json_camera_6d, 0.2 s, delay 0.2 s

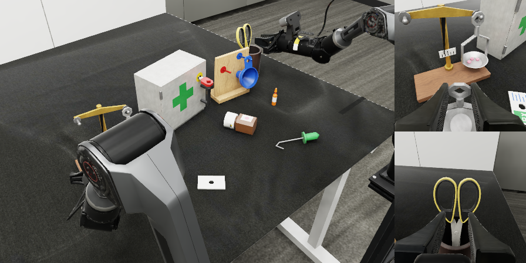R 218 -316 1202, -74 -31 60, 67 -48 57, 28. L -194 67 818, -13 -33 94, 99 -9 11, 26. Camera 685, -1 -77 -64
{"right": {"position": [0.218, -0.316, 1.202], "rotation": [-0.112, -0.820, -0.562, 0.665, -0.482, 0.570], "gripper": 0.028}, "left": {"position": [-0.194, 0.067, 0.818], "rotation": [-0.045, -0.941, -0.336, 0.991, -0.086, 0.107], "gripper": 0.026}}

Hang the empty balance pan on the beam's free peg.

{"right": {"position": [0.218, -0.316, 1.202], "rotation": [-0.112, -0.820, -0.562, 0.666, -0.481, 0.569], "gripper": 0.029}, "left": {"position": [-0.215, 0.016, 0.784], "rotation": [-0.059, -0.933, -0.356, 0.969, -0.139, 0.204], "gripper": 0.019}}
